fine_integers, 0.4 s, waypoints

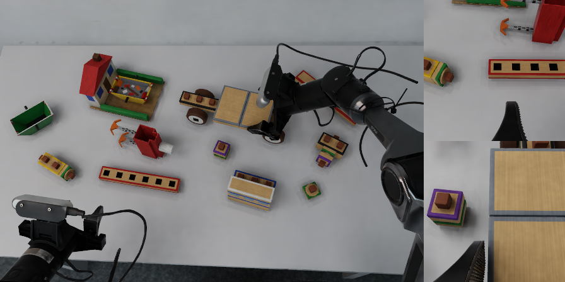R 428 -63 83, 20 66 -72, 96 -27 2, 99. L 171 274 172, 75 -11 -65, -17 -99 -2, 56. Camera 1 -6 849, 41 6 -91, 1 -100 -6
42845,-6346,8310,-20405,-15617,-8396,9910,17135,27416,17206,28002,-2560,12880,5635

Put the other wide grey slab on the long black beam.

42190,-8297,10100,-20451,-15777,-8097,9978,17136,27407,17209,27989,-2551,12874,5666
